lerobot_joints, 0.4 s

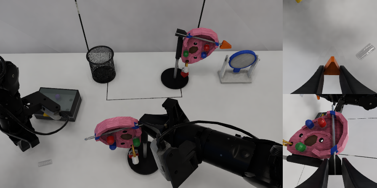R joints 43 83 -28 -25 -33 -70, 253 -9 206, 53 78 -33, 23 24 94, 19. L joints 0 108 -64 7 61 33, 293 318 55, -19 11 -97, -63 -78 4, 23. Camera 2 0 623, 62 0 -78, -1 -100 -1
{"right_j1.pos": 43.0, "right_j2.pos": 82.9, "right_j3.pos": -27.7, "right_j4.pos": -24.7, "right_j5.pos": -32.6, "right_j6.pos": -70.4, "right_grip.pos": 19, "left_j1.pos": -0.5, "left_j2.pos": 108.4, "left_j3.pos": -63.9, "left_j4.pos": 7.0, "left_j5.pos": 60.8, "left_j6.pos": 33.4, "left_grip.pos": 23}

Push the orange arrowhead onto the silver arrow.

{"right_j1.pos": 43.0, "right_j2.pos": 82.9, "right_j3.pos": -27.7, "right_j4.pos": -24.7, "right_j5.pos": -32.6, "right_j6.pos": -70.4, "right_grip.pos": 0, "left_j1.pos": 2.2, "left_j2.pos": 107.0, "left_j3.pos": -63.0, "left_j4.pos": -1.1, "left_j5.pos": 62.2, "left_j6.pos": 19.3, "left_grip.pos": 0}
